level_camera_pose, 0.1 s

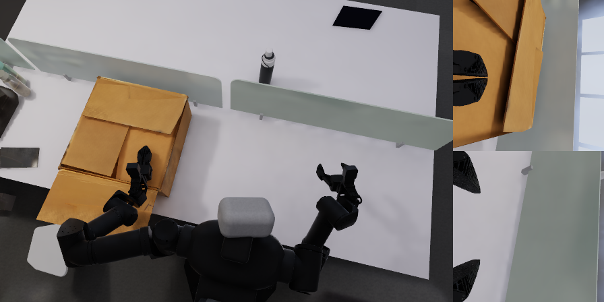R 436 1387 375, -5 60 80, 100 3 3, 92. L -408 1370 447, -3 34 94, 100 0 3, 0. Camera 1624, -2 95 30, 100 3 0
R609847344495560580600503503092 L398842362497534594600500503000

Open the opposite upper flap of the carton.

L399843366500533594600500500000
